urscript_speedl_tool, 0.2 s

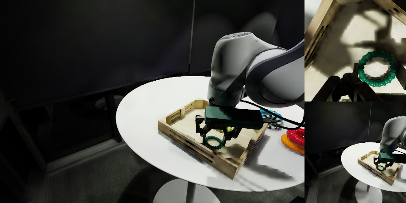R 200 381 390, 0 100 0, -96 -1 27, 63. Camera 396, -2 48 88, 100 4 0

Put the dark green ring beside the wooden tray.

speedl(in_tool([0.004, 0.012, -0.137, 0.00, 0.00, 0.00]), a=5)
rq_move(189)
